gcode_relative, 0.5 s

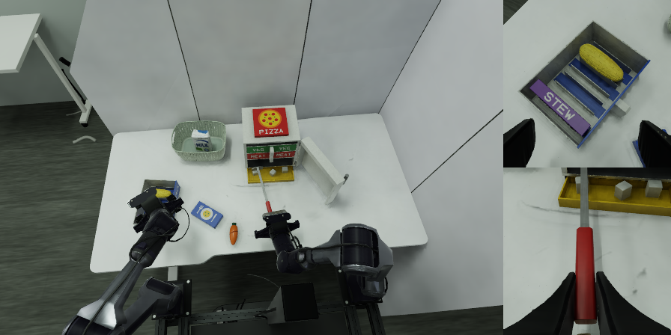R 232 -39 74, 83 15 -54, 17 -99 -2, 14. L 242 324 179, 51 33 -79, 54 -84 0, 78. Camera -99 32 1038, 48 -1 -88, -7 -100 -2

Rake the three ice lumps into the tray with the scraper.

T1 G91 G1 X-4.3 Y-17.9 Z122.3 A16.4 B-15.1 C11.1 S0.0
T2 G91 G1 X0.0 Y0.0 Z0.0 A0.0 B0.0 C0.0 S78.7
